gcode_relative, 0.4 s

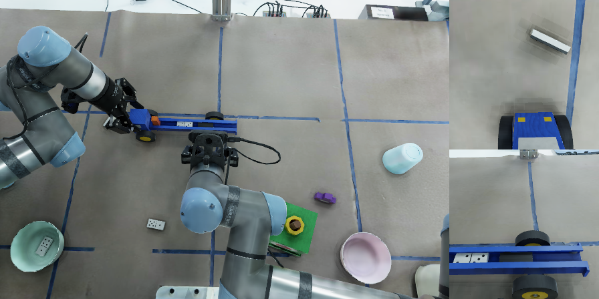R 483 9 60, 70 -2 -72, -3 -100 0, 68. L 550 217 77, -1 -34 -94, 100 0 -1, 65. Camera 195 -22 807, 35 0 -94, 2 -100 1

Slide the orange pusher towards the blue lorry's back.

T1 G91 G1 X0.0 Y0.0 Z0.0 A0.0 B0.0 C0.0 S67.2
T2 G91 G1 X-0.4 Y-1.4 Z-2.3 A0.0 B0.0 C0.0 S64.2
